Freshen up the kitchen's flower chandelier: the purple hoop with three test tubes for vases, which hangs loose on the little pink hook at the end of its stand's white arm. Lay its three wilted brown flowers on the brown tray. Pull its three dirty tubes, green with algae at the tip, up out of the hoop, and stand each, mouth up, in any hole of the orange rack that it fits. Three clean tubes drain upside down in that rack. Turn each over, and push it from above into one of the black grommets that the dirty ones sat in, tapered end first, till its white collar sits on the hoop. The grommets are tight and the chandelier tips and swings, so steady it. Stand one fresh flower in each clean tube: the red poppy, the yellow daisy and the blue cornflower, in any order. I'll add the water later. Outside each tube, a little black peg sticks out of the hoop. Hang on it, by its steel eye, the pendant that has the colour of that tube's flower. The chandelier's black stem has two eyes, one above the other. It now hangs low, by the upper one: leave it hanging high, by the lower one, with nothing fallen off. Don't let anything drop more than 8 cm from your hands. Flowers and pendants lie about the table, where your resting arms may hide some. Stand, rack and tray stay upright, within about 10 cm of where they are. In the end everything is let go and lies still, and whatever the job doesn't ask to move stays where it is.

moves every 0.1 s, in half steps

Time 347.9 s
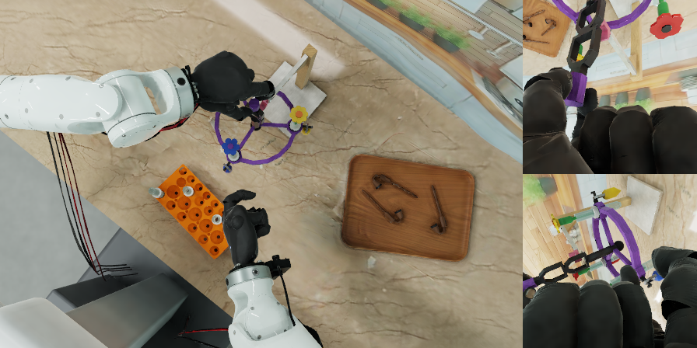C585 R495768262535579551541536417024e533683166 L495736303541586470560500580015e372720296

L510502512
L510500512
L510500512
L510502512
L510504512
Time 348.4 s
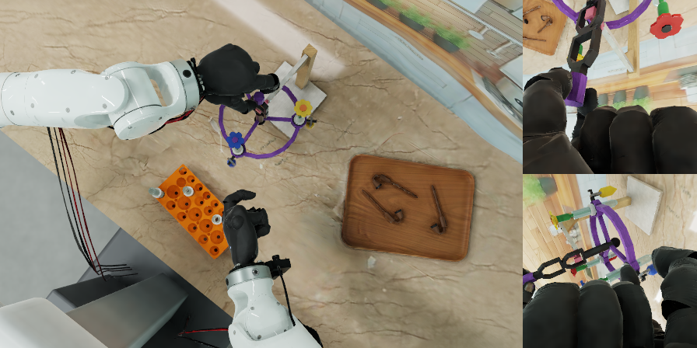C585 R495768262535579551541536417024e533683166 L497736306541586470560500580015e374720297

L508504512
L507504508
L505508503
L502514499
L500516500
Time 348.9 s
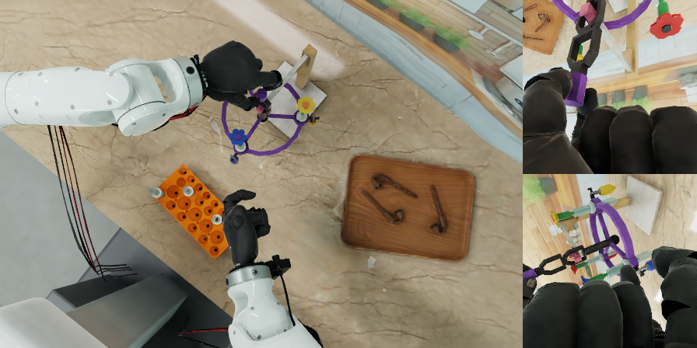C585 R495768262535579551541536417024e533683166 L498737308541586470560500580015e374720296

L500518500
L501518502
L500518500
L500518500
L500518500
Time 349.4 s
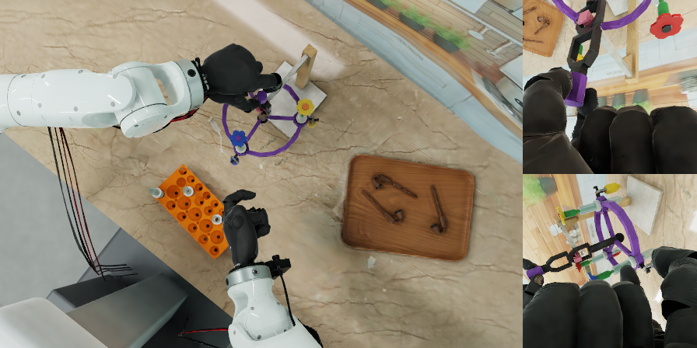C585 R495768262535579551541536417024e533683166 L499740307541586470560500580015e374721296

L500518500
L499512502
L499508502
L499508502
L499508502
L499506502
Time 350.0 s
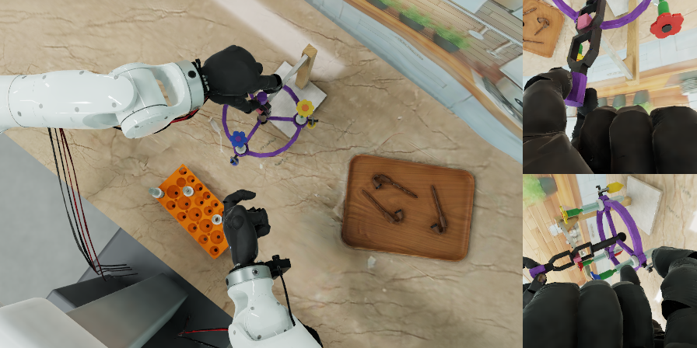C585 R495768262535579551541536417024e533683166 L499741307541586470560499580015e374722296

L499506502
L499506502
L498506501
L500500500
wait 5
L500500500499500498523
L500500500499500498523
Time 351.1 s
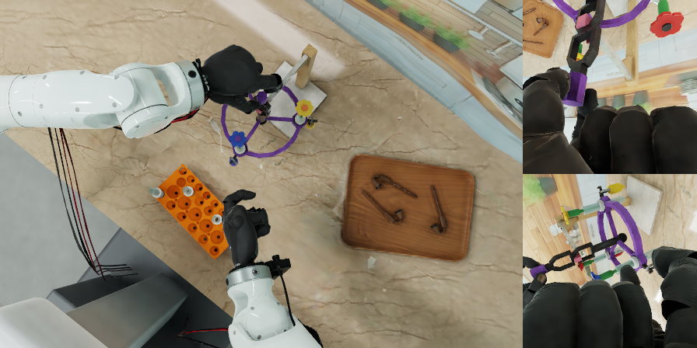C585 R495768262535579551541536417024e533683166 L499741308541586470559499580024e374722296

L500500500500500500516
hold
hold
hold
hold
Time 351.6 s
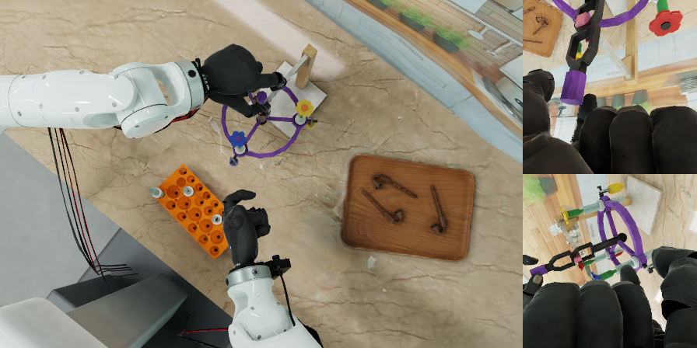C585 R495768262535579551541536417024e533683166 L499741308541586470559499580034e373721296

L491482505
L482464511
L470440519
L464432519
L453436511
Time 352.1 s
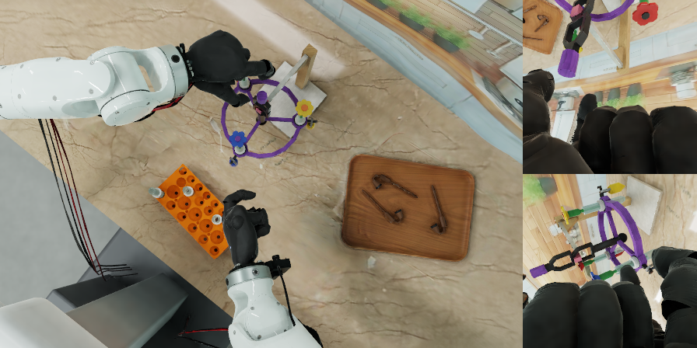C585 R495768262535579551541536417024e533683166 L492731310541586470560500580034e370717297

L444446502
L464470498
L488488501
hold
hold
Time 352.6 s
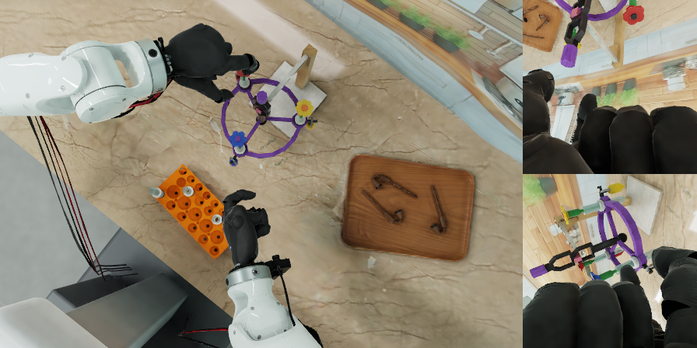C585 R495768262535579551541536417024e533683166 L487725310541586470559499580034e364715297

hold
hold
hold
hold
hold
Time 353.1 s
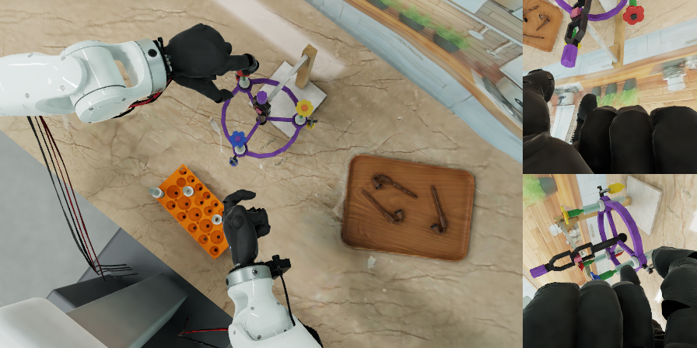C585 R495768262535579551541536417024e533683166 L486725310541586470559500580034e364715297

hold
hold
hold
hold
hold
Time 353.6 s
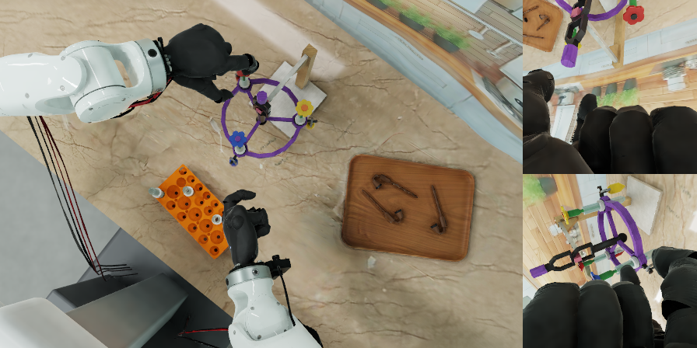C585 R495768262535579551541536417024e533683166 L486725310541586470559500580034e364715297

done
